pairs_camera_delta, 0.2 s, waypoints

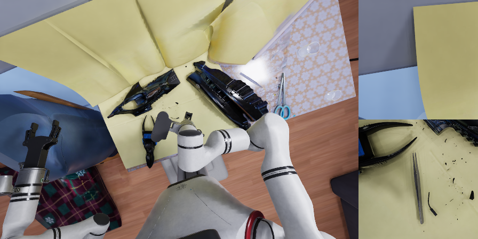R 26 4 668, 0 -17 99, 31 -94 -16, 20. L -441 22 511, -13 -90 42, 99 -13 1, 63. Camera 749, 0 17 -99

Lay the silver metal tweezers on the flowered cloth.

R: position x=-2 y=+0 z=+0 rotation rx=+0.1 ry=-0.1 rz=+0.0 grip=+1
